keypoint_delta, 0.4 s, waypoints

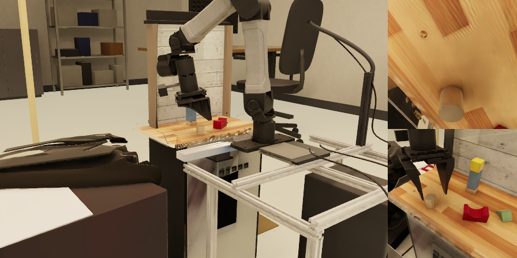R 47 258 1178, 18 98 2, -14 1 99, 54. Camera 324, 0 25 97, 100 -1 0

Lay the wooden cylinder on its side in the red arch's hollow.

R457538494532494505532490514
